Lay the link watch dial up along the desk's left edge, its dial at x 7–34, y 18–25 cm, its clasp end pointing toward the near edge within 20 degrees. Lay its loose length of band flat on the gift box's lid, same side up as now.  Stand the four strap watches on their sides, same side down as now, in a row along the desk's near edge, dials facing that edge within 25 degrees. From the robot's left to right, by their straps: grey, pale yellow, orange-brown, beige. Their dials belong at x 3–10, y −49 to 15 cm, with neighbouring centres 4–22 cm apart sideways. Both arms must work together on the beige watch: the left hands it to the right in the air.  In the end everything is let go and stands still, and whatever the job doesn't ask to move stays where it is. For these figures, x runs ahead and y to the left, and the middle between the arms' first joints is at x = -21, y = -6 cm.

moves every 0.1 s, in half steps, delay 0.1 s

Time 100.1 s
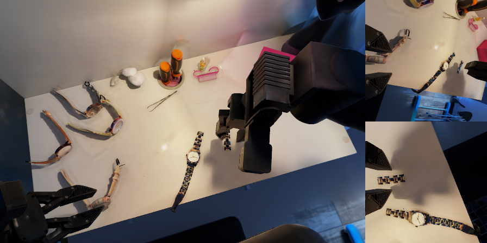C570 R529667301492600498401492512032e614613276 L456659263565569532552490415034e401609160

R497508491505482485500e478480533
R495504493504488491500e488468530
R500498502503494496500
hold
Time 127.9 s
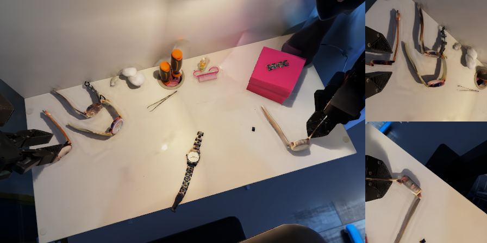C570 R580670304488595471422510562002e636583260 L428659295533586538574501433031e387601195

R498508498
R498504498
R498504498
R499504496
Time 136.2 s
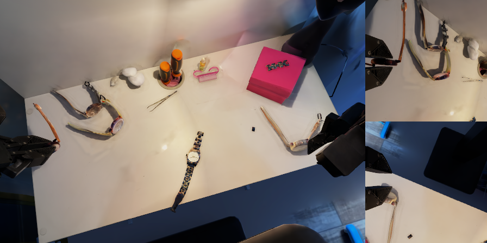C570 R574656287492599494439500579021e643574236 L428657291537587533567500426013e386596192

L570496504502508498490
L560494505502506498490
L558496506502506498490
L568498506502506500490
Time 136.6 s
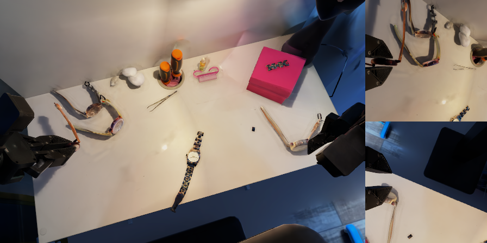C570 R574656287492599494439500579021e643574236 L439657291538587532564500423013e388603198

L577496503502508500490
L578492506502508498490
L578494508502508498490
L578494506502508498490e524526559
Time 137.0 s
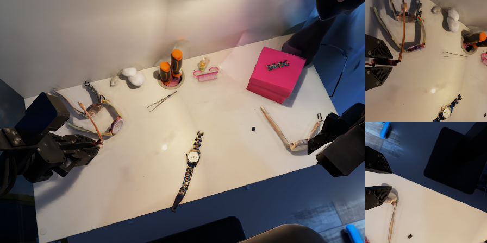C570 R574656287492599494439500579021e643574236 L453657292539587530561500421013e391610208

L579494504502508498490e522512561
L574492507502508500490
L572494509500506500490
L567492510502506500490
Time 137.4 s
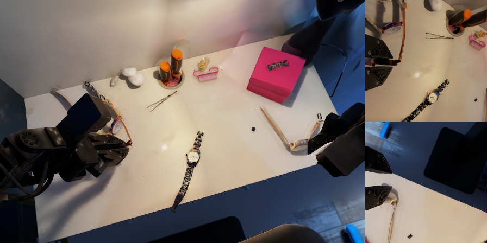C570 R574656287492599494439500579021e643574236 L469657291541587528557500418013e396613221

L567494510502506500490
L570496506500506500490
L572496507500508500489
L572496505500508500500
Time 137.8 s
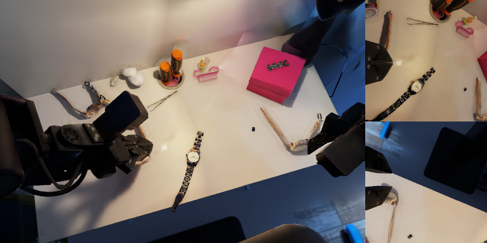C570 R574656287492599494439500579021e643574236 L483657292542587527554500416000e401612233

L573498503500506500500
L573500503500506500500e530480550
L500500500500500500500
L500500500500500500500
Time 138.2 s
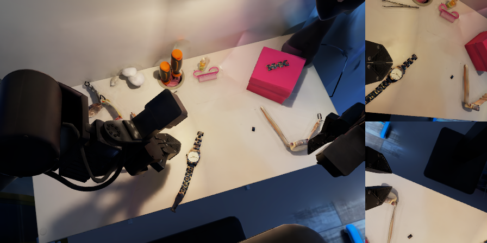C570 R574656287492599494439500579021e643574236 L496656292544586525550500413000e408611242

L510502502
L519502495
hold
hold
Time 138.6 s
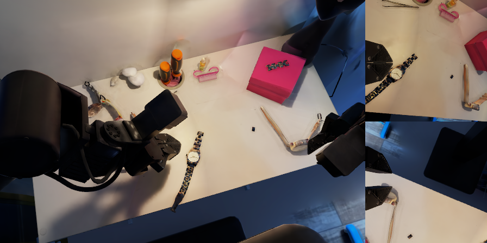C570 R574656287492599494439500579021e643574236 L497656292544586525550500414000e407610243

hold
L478502496497500506514
L459502493494498513511
L446506496493496517521e477446504
L447510499493498515515e475444502
L449508499494498513510
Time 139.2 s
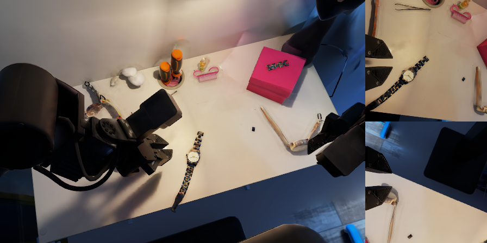C570 R574656287492599494439500579021e643574236 L490657290537591521551499414017e405604243

L461506501496498511500
L476504500497498508500
L480506498e485464495
L480508498499500504500e483458493
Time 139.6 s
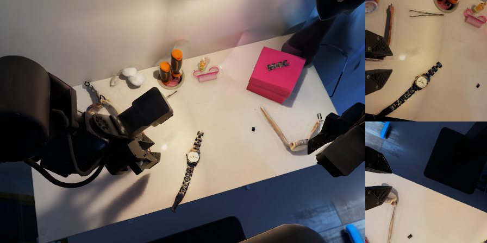C570 R574656287492599494439500579021e643574236 L484659290531593518551499414023e403599244

L476506500499500508500
L482504499499500506500
L484506499499498504500
L484508497497498504500e490466498
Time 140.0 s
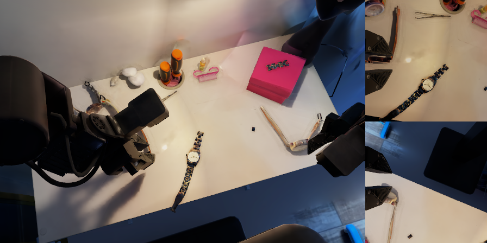C570 R574656287492599494439500579021e643574236 L480660289528594517552500414023e401593243

L486506498e490458498
L485500503
L493498503
hold
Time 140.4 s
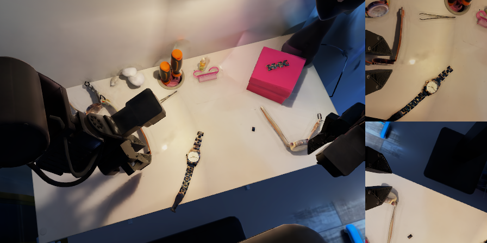C570 R574656287492599494439500579021e643574236 L478661289527595516552500415023e399589242

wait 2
L496520499500508502500
L496538501500516502500
L501546494498510500500
L503546492e497500495
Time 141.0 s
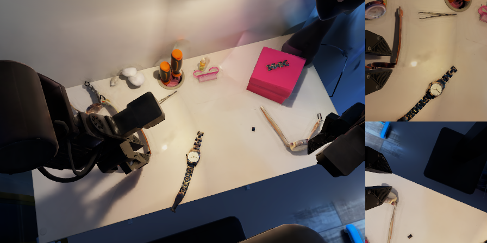C570 R574656287492599494439500579021e643574236 L477665290527595516547501412023e399591242

L501540492e494490497
L494530497
L498514500500500500477
L499506496500500500477
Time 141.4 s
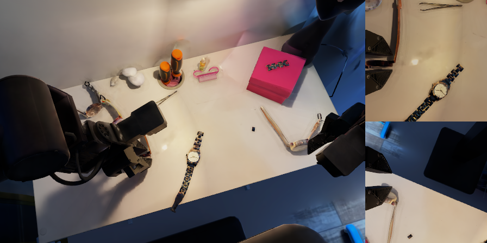C570 R574656287492599494439500579021e643574236 L478672290527595515546501411019e399591241

L498502500500500500486
L500502500500500500490
L500502500500500500490
L500502498500500500490
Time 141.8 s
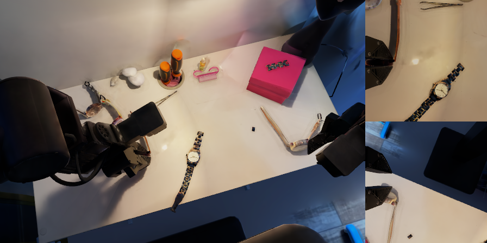C570 R574656287492599494439500579021e643574236 L478673290527595515546501411011e399591241

L500488498
L500474498
L499462506
L499460508e499460506
L501474506e499466504
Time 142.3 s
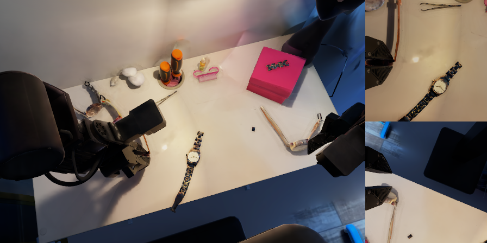C570 R574656287492599494439500579021e643574236 L478668288528595514546499411011e399589241

L494488509
L499496504
hold
hold
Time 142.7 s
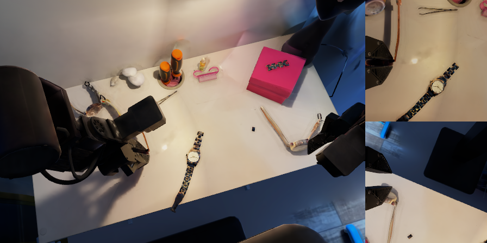C570 R574656287492599494439500579021e643574236 L478666289527595515546500411011e399586242

L520498503
L538498505500502500490
L560498505
L572498505500504500490
L568500504500506500490e546486549
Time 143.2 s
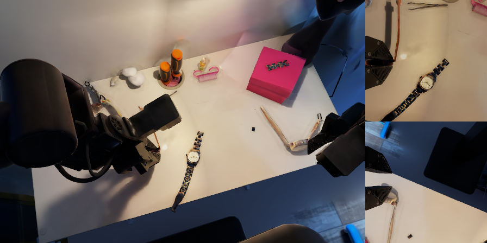C570 R574656287492599494439500579021e643574236 L486666290527595515546501411011e404586248

L568500506e548484547
L568498508500504502490
L576496507500506500490
L546498504
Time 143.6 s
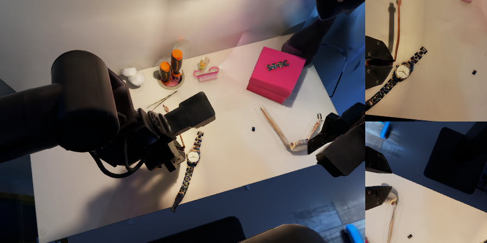C570 R574656287492599494439500579021e643574236 L500666291528595513543500410011e414584257

L546498502
L560500505500504500490
L576498505500506500490
L546498504
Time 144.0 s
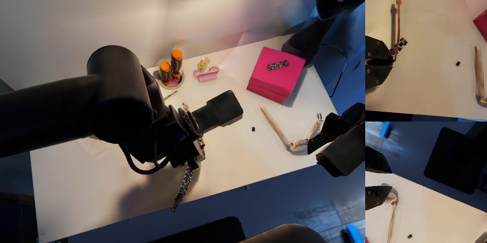C570 R574656287492599494439500579021e643574236 L511665292528595513541500409011e423584263

L548498502500504500490
L562500505
L577498503500506500490
L546498502
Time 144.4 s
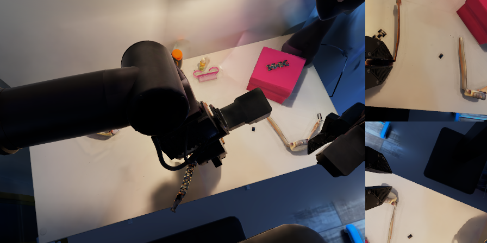C570 R574656287492599494439500579021e643574236 L523665293528595512540500408011e433584268

L546500502
L554502506500502500490
L559500500
L542500501500504500490
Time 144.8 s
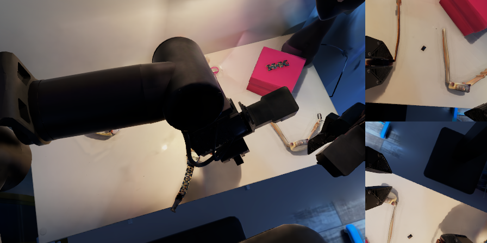C570 R574656287492599494439500579021e643574236 L533665294528595512538500407011e442583271

L526512501
L516520501
L511522496
L511518498
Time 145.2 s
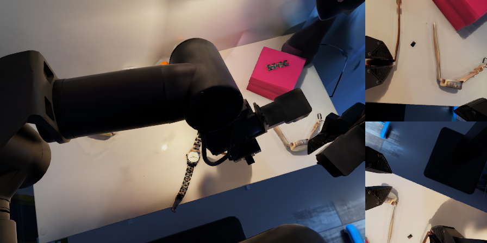C570 R574656287492599494439500579021e643574236 L538668294528595512537500407011e448584272

L507514497
L505512497
L502514498
L503516496e502522498
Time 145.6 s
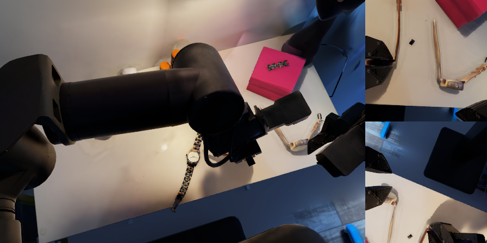C570 R574656287492599494439500579021e643574236 L538670294528595512536500407011e449586272

L503516496e500524498
L505508497
L502504498
L500504498500500500518
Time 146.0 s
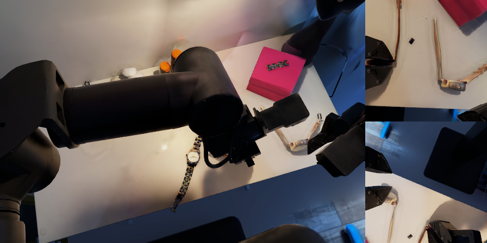C570 R574656287492599494439500579021e643574236 L539672294529595512536500407011e449589272

L500504498500500500518
L500502498500500500515
L500500498500500500506
hold
